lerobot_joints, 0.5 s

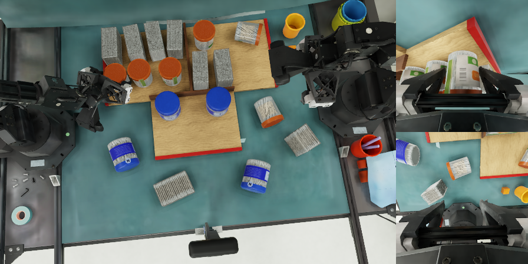R joints -2 -31 32 0 86 0, 6 -258 229, 1 7 -100, 100 -2 0, 67. L joints 11 -10 65 74 29 65, 145 225 48, 53 -31 -79, 49 87 -1, 66. Camera -236 12 930, 21 -1 -98, -10 -99 -1
{"right_j1.pos": -1.5, "right_j2.pos": -31.1, "right_j3.pos": 31.5, "right_j4.pos": -0.2, "right_j5.pos": 86.0, "right_j6.pos": -0.2, "right_grip.pos": 100, "left_j1.pos": 11.4, "left_j2.pos": -10.3, "left_j3.pos": 64.7, "left_j4.pos": 74.3, "left_j5.pos": 28.6, "left_j6.pos": 65.0, "left_grip.pos": 99}

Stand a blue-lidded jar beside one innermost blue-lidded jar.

{"right_j1.pos": -1.5, "right_j2.pos": -31.1, "right_j3.pos": 31.5, "right_j4.pos": -0.2, "right_j5.pos": 86.0, "right_j6.pos": -0.2, "right_grip.pos": 100, "left_j1.pos": -2.4, "left_j2.pos": -26.3, "left_j3.pos": 64.2, "left_j4.pos": 51.8, "left_j5.pos": 44.4, "left_j6.pos": 77.5, "left_grip.pos": 100}
